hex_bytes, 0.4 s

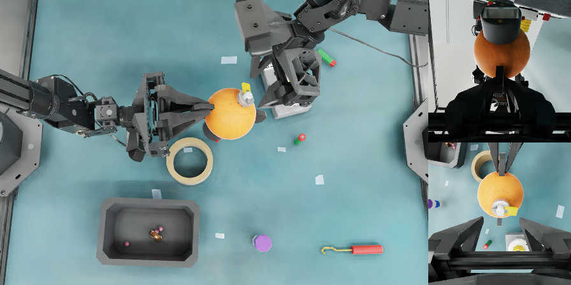R 87 593 220, -44 85 -28, -21 21 96, 56. L -12 636 192, 100 1 9, -9 22 97, 10. Camera 781, 2 98 20, 100 -2 0

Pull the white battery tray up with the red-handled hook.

7006C184785D79349A2AC7627A07AA79082C46CFFF
